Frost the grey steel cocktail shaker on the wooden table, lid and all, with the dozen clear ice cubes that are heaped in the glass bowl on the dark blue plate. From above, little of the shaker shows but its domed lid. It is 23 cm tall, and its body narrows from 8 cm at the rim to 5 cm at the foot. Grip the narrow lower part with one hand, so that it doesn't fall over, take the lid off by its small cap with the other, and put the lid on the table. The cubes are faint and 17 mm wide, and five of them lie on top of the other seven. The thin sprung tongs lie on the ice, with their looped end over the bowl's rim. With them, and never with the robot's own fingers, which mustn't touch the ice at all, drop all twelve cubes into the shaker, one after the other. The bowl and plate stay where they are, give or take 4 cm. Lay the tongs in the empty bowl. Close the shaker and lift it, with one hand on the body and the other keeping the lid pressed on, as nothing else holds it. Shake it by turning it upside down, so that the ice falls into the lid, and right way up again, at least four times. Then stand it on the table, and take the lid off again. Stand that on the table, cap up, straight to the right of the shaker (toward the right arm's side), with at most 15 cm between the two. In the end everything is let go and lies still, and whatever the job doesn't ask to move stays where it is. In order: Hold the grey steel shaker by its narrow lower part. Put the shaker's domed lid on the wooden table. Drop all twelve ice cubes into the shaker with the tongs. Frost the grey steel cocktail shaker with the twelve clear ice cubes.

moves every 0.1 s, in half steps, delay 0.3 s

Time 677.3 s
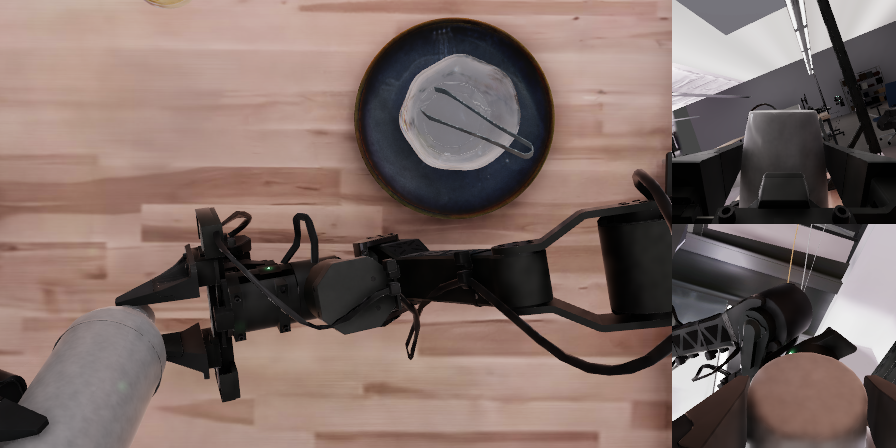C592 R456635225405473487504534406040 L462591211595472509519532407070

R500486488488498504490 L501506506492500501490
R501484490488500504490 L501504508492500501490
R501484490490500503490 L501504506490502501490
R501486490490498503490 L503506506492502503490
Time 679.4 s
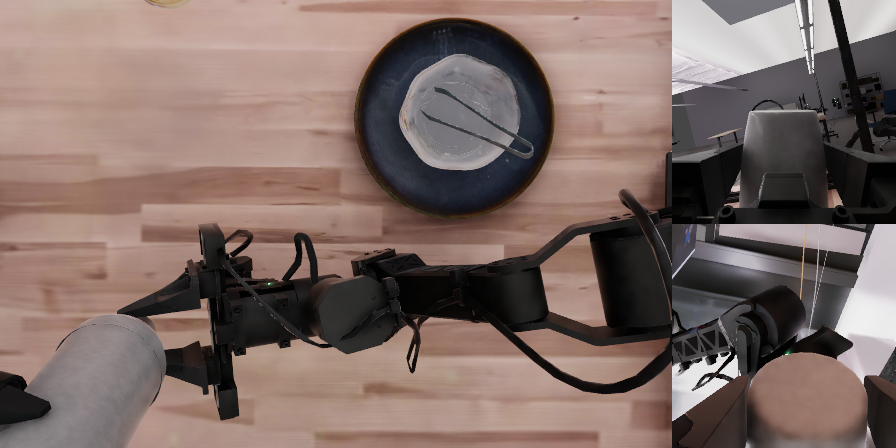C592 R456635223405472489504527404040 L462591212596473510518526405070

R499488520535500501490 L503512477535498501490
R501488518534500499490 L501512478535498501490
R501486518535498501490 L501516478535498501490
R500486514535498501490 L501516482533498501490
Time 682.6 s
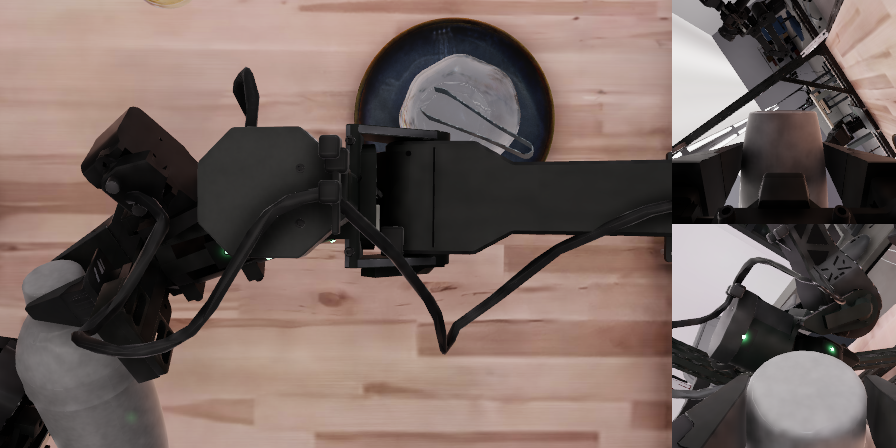C592 R455600236407517468496582557040 L463626198597502478511581558070

R501496476534500499490 L501512518533498501490
R501498476532498498490 L499510520533498501490
R501500478532498498490 L501506520531500502490
R500506484520500497490 L500504512518500499490
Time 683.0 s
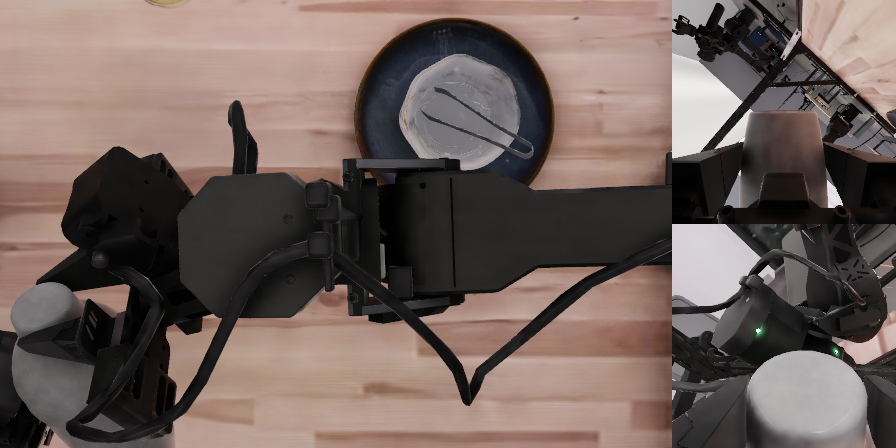C592 R455597233407522472494568573040 L463630201598508480510567573070

R500510484518500497490 L499502510516500500490
R498510486520500497490 L500502514518498499490
R499508482522500499490 L500500516520498501490
R500510484520500497490 L500500512518500501490
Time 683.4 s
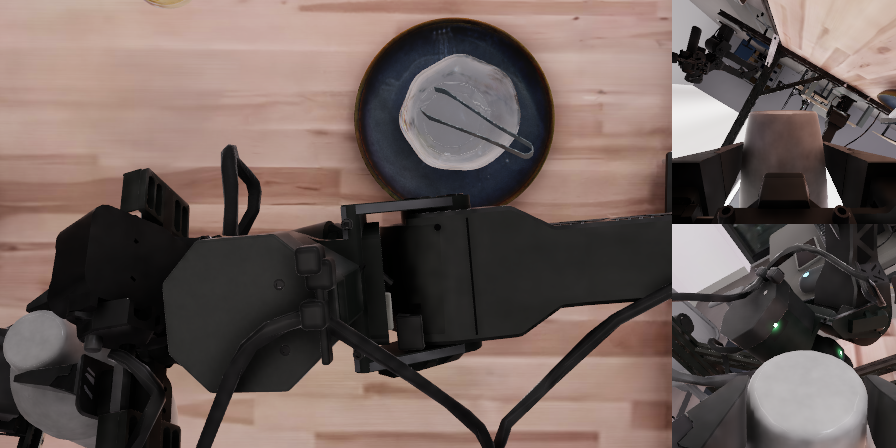C592 R455594229406526477493551586040 L463633205597514482509550586070

R500510484518500497490 L502498512516500500490
R500510486518500497490 L501498510516500500490
R498512486516498498490 L499498510514500500490
R499514490514500498490 L499496508512500498490
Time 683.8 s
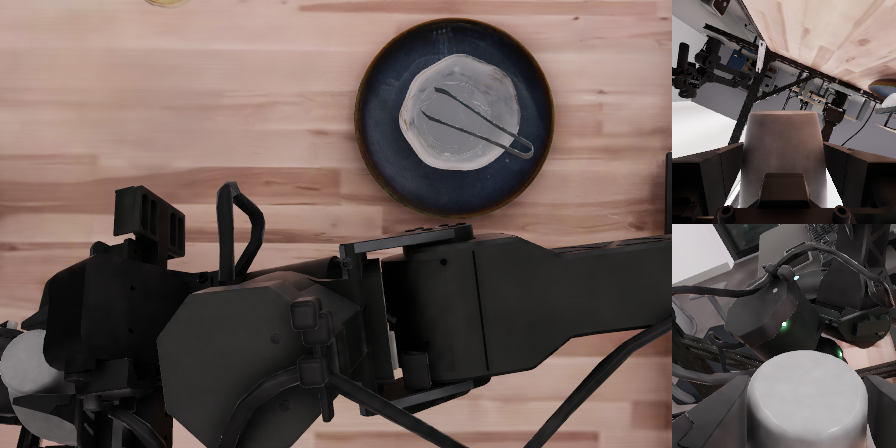C592 R456592226406528480492539592040 L462635208597518485507538592070

R499514490512500498490 L501496508512500498490
R498516488512500496490 L501496506510500501490
R499514490512500496490 L501494506510500501490
R499516492512500496490 L501492506508500499490
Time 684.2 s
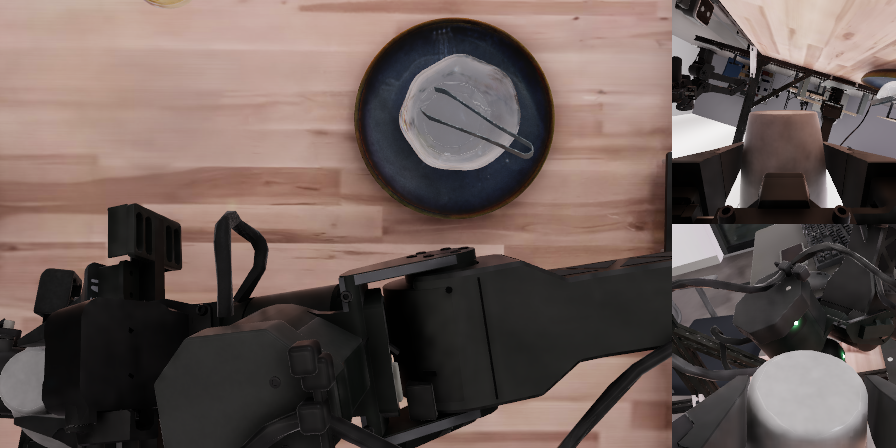C592 R456591224406529482491529595040 L462636210597520487507528596070

R497514492512500496490 L501494506508500499490
R497516494508500497490 L500494502
R497518494508500497490 L501494504506500499490
R497516494508500497490 L501494504506500499490
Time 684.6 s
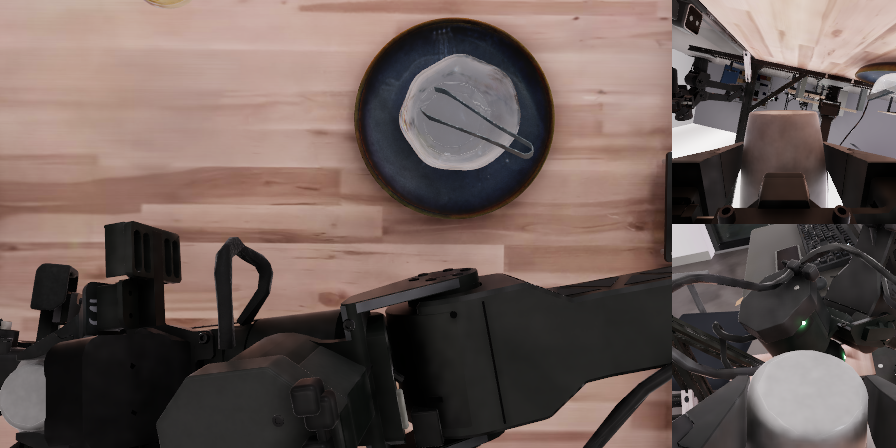C592 R456591222406529484491521597040 L462636212597522488507521598070

R499516492510500497490 L501494506508500499490
R499516492510500497490 L501492504508500499490
R499516492510500497490 L501494506510500499490
R497516492512500496490 L501492506508500499490
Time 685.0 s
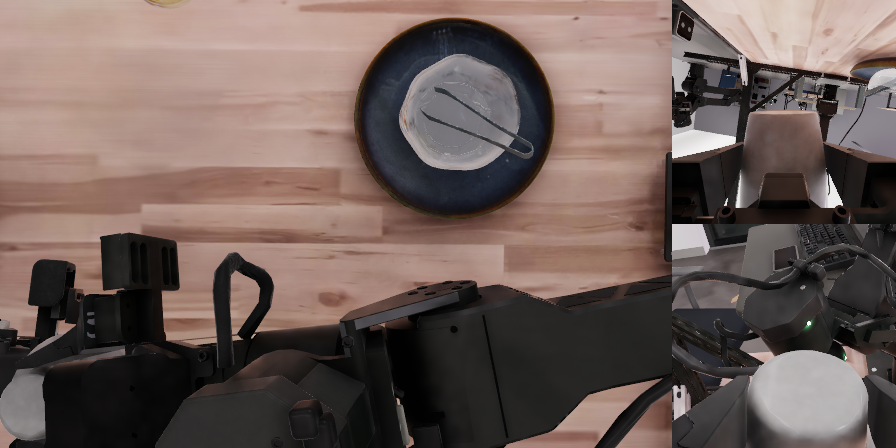C592 R456591221406530486490516598040 L462637213597523490507516599070

R497514494510502497490 L501492506506500499490
R497514496506502497490 L500494502
R498516500 L502492498
R498518500 L502492498
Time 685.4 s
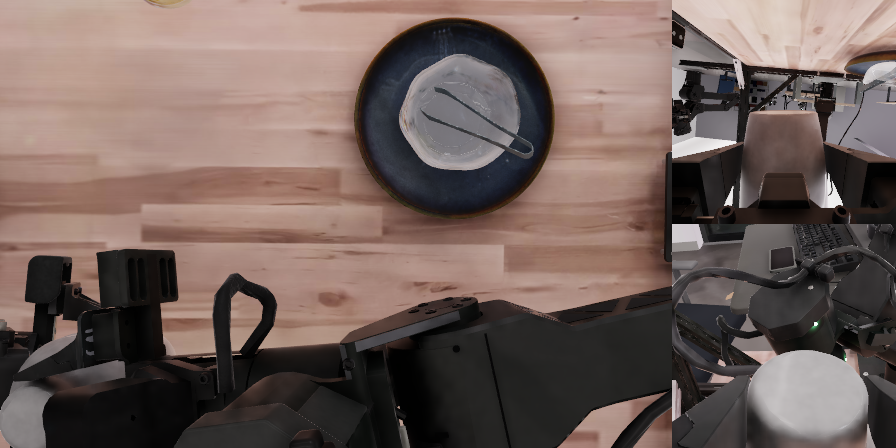C592 R456590219405530487490509599040 L462637214597524492506509599070

R498516500 L502490498
R496516501 L502492498
R498514500 L502494498
R498510500 L502494498
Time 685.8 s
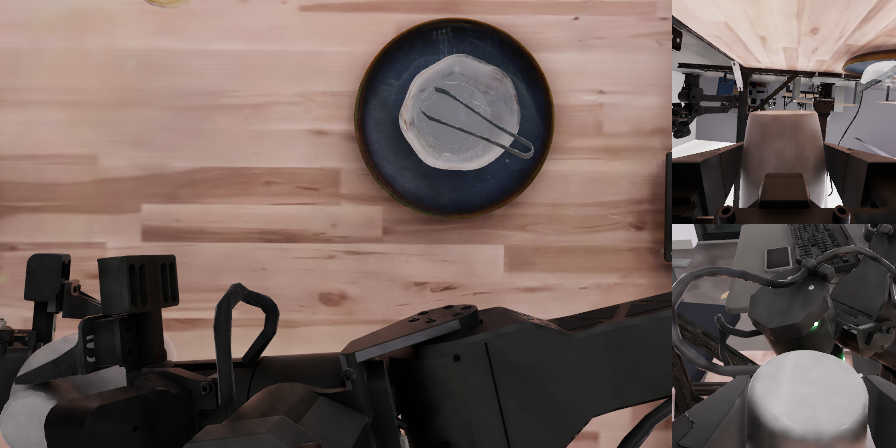C592 R456591219405530488490508599040 L462637215597524492506508600070

R498512498 L502494498
R500508500
R500508500
R498508500
R498504500
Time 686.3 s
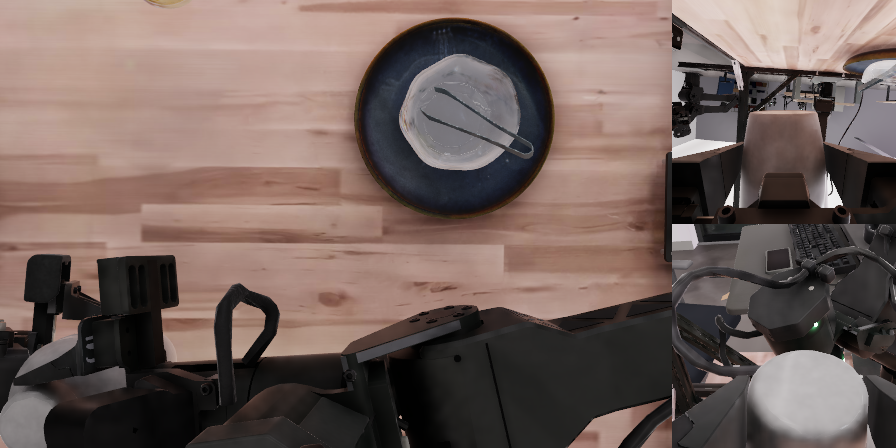C592 R456590219405529488490508599040 L462636215597524492506508599070

hold
R500506498
R500504500
R498506500
R498504500
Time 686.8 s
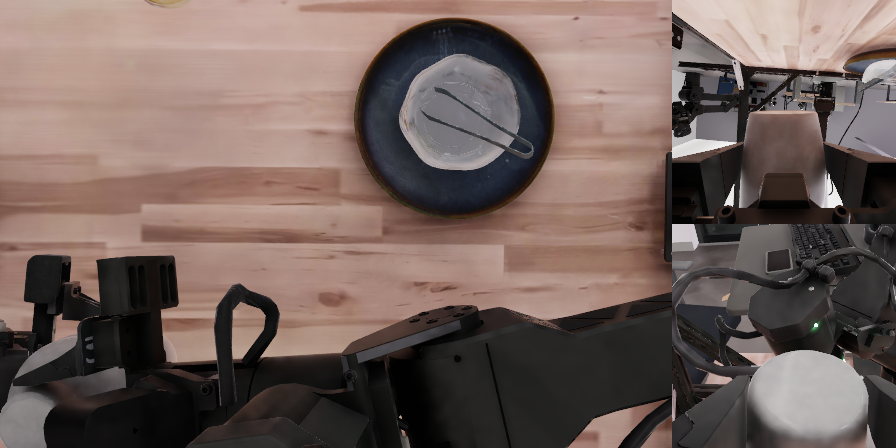C592 R456590219405529488490508599040 L462636215597524492506508599070

R500504500
R498506500
R498506500
hold
R500504500
R500504500
R497506510488500498490 L501498490488500498490
R497508519473498496490 L501498482473500498490
R497512525467498495490 L502496473465502497490
R497512523467500495490 L503492475467502497490
R497512521467500497490 L503492475467502497490
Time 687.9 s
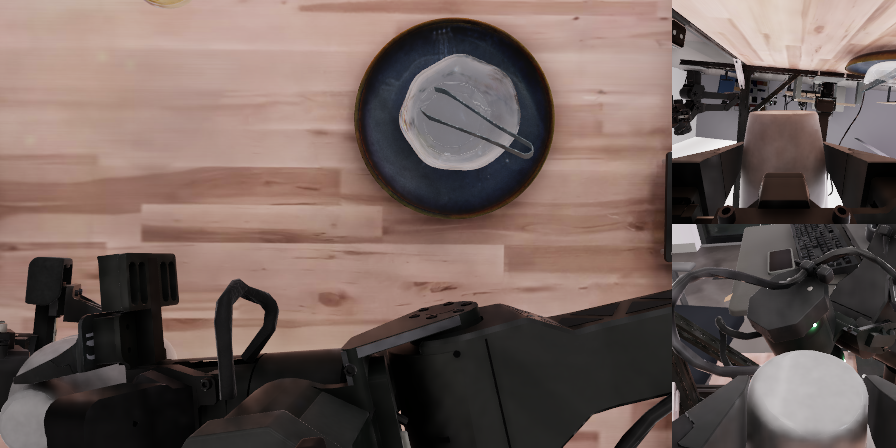C592 R456590220405529487490513599040 L462636213597523491507513599070

R497514521465500497490 L501490476467500497490
R497516521465498497490 L501490478465500497490
R497518519467498495490 L503488477465500497490
R499516518467498497490 L503486479467500497490
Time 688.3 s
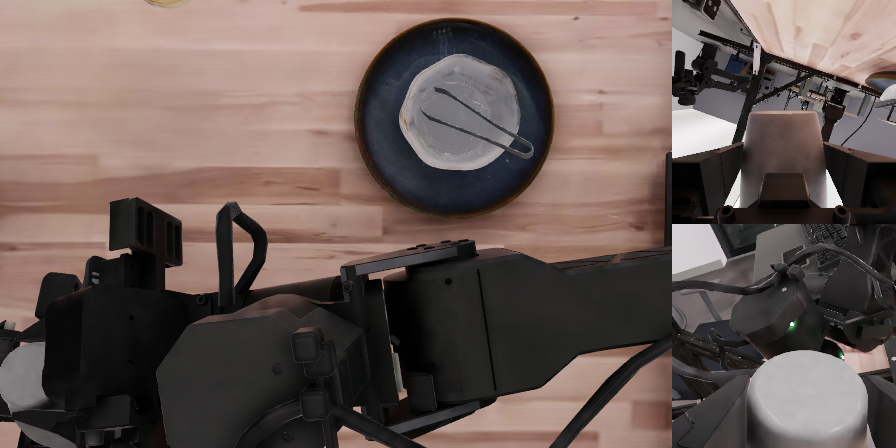C592 R456592226406527481491536593040 L462634208597518485508536593070

R498516514467498497490 L501486480467502497490
R498520514467498497490 L501484482467502497490
R498520514467498497490 L501482482467500497490
R499522510467498497490 L501482482467500499490
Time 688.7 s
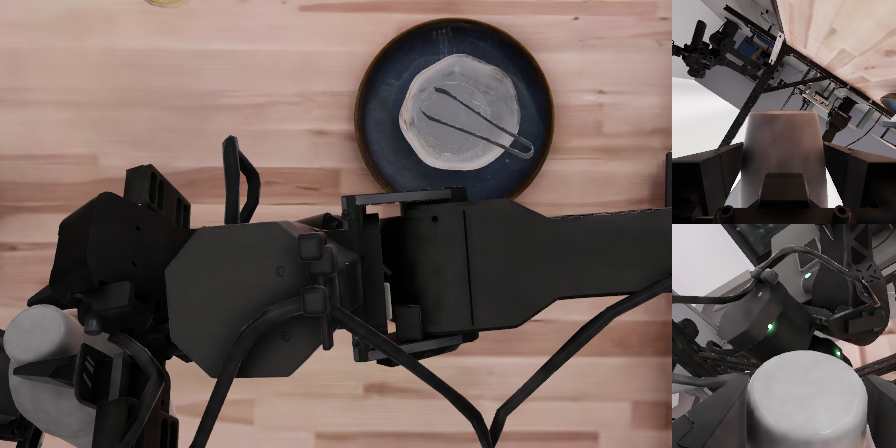C592 R455594230406524475493557582040 L463632203597512481509557582070

R499522510465498497490 L502482484467502499490
R499524510465498497490 L500480486467502497490
R499524508467498497490 L500480488467500497490
R499522506467498497490 L500480488467500499490
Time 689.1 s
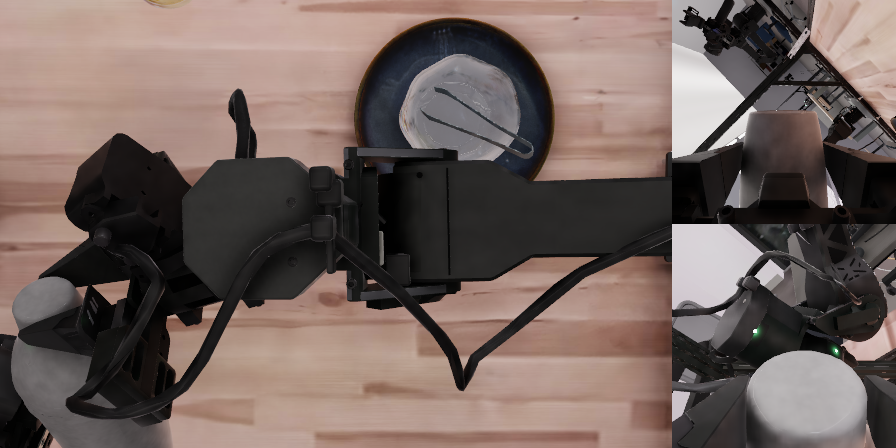C592 R455598234407520470495575566040 L463628199597505478511574567070

R501524504467498497490 L501480490467500499490
R500524502465498497490 L501478492465500499490
R500524502465498499490 L499478494467502499490
R500524500467498499490 L499478496467500499490
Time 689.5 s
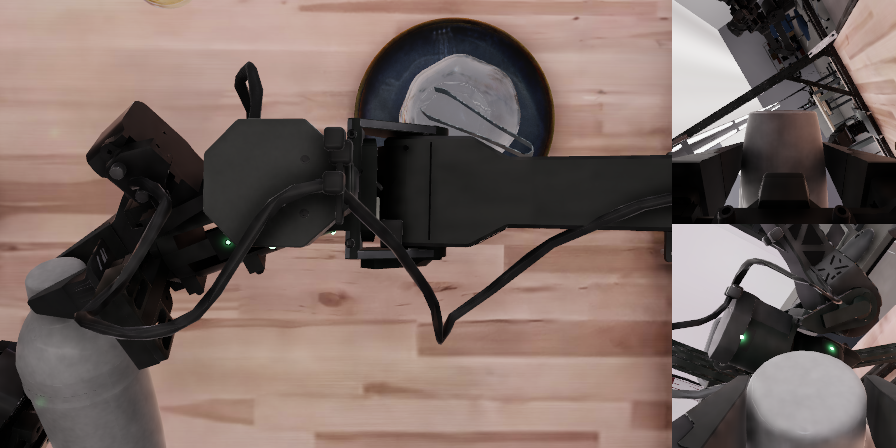C592 R455602237407514467497588547040 L463623196597498477513587547070

R500524500467498499490 L502480498467500499490
R499524496465498497490 L502478498467500499490
R501522496465498499490 L500476500467500499490
R501522494467498499490 L500478500467500499490
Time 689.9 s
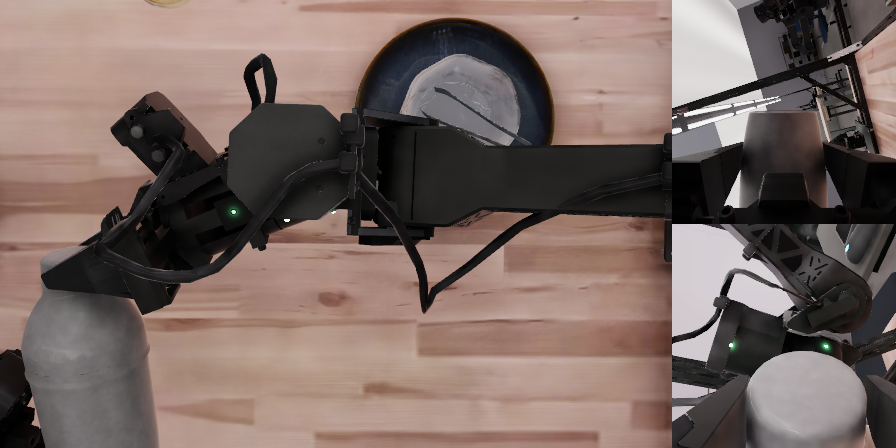C592 R455607239407508465498596527040 L463618194597492477514595528070

R501524494467498499490 L501480504467500499490
R501522492468498500490 L499480504467500499490
R501520492466498501490 L499480506468500500490
R501518490466498501490 L501478508468500500490
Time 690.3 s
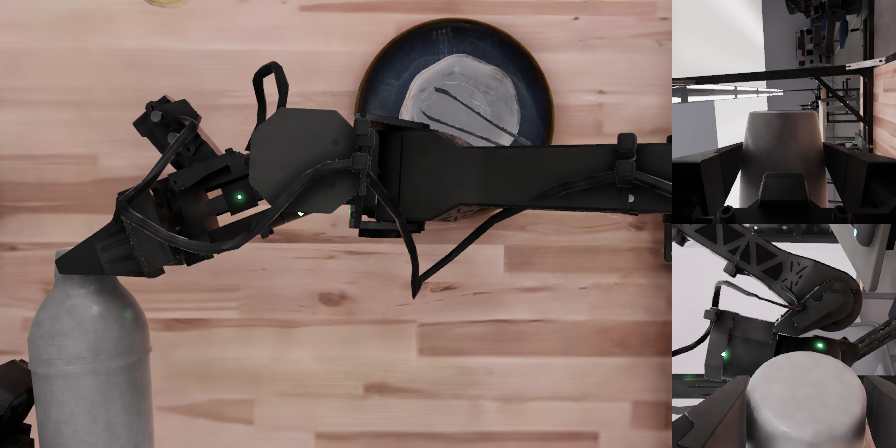C592 R455613240407501464501600501040 L463612194597484480516599502070

R500518488465498499490 L499480508469500498490
R502516486466498501490 L499482510469500498490
R502516486468498500490 L500482512468500500490
R502516486468498500490 L500482514468500500490
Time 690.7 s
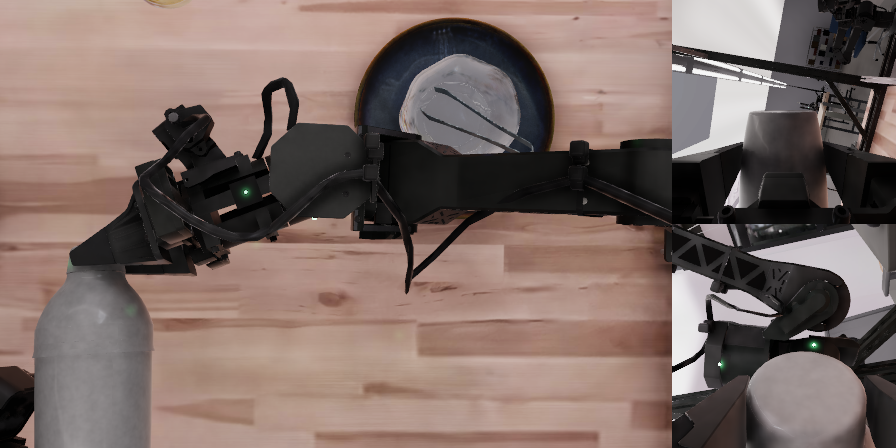C592 R455618239406495465502598480040 L463607194597480483517597481070

R502514484466498501490 L500482514468500500490
R501514482466498501490 L500484514470502500490
R501510480466498501490 L500484514468502500490
R501510480466500501490 L500486516470500500490
